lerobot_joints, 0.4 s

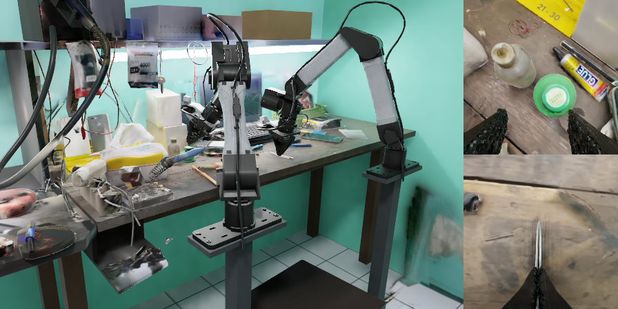R joints 24 109 65 -33 5 19, 348 -166 14, 23 1 -97, 7 -100 0, 3. L joints -33 136 117 -59 -35 -65, 477 114 84, 46 38 -80, 58 -81 -5, 53. Camera -567 785 416, 75 -60 -30, -62 -78 1
{"right_j1.pos": 24.4, "right_j2.pos": 109.5, "right_j3.pos": 65.2, "right_j4.pos": -33.2, "right_j5.pos": 4.6, "right_j6.pos": 19.4, "right_grip.pos": 4, "left_j1.pos": -33.5, "left_j2.pos": 135.9, "left_j3.pos": 116.7, "left_j4.pos": -58.6, "left_j5.pos": -35.1, "left_j6.pos": -64.9, "left_grip.pos": 57}

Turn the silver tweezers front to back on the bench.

{"right_j1.pos": 24.4, "right_j2.pos": 108.8, "right_j3.pos": 63.8, "right_j4.pos": -31.1, "right_j5.pos": 5.2, "right_j6.pos": 20.2, "right_grip.pos": 31, "left_j1.pos": -32.9, "left_j2.pos": 113.2, "left_j3.pos": 90.7, "left_j4.pos": -46.9, "left_j5.pos": -24.4, "left_j6.pos": -47.2, "left_grip.pos": 44}
